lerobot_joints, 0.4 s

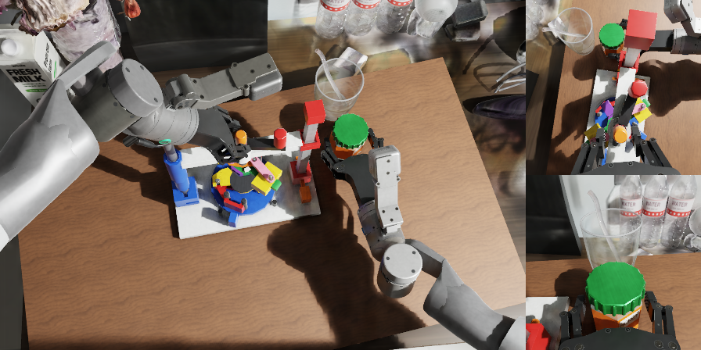R joints 3 37 -46 -92 40 -9 -37, 503 -215 112, 97 -1 -25, -1 -100 0, 71. L joints -110 25 119 -83 -81 36 -35, 477 -16 292, 9 -49 -87, -98 -18 0, 33. Camera 169 19 1042, 31 -7 -95, -23 -97 0
{"right_j1.pos": 3.1, "right_j2.pos": 37.3, "right_j3.pos": -45.7, "right_j4.pos": -91.9, "right_j5.pos": 40.1, "right_j6.pos": -9.5, "right_j7.pos": -37.5, "right_grip.pos": 99, "left_j1.pos": -110.5, "left_j2.pos": 24.6, "left_j3.pos": 118.6, "left_j4.pos": -83.5, "left_j5.pos": -81.3, "left_j6.pos": 36.4, "left_j7.pos": -34.7, "left_grip.pos": 45}

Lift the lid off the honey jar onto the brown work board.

{"right_j1.pos": -3.4, "right_j2.pos": 43.8, "right_j3.pos": -45.4, "right_j4.pos": -102.8, "right_j5.pos": 40.0, "right_j6.pos": -8.4, "right_j7.pos": -41.8, "right_grip.pos": 100, "left_j1.pos": -116.0, "left_j2.pos": 29.2, "left_j3.pos": 118.3, "left_j4.pos": -86.4, "left_j5.pos": -81.2, "left_j6.pos": 38.5, "left_j7.pos": -38.7, "left_grip.pos": 45}
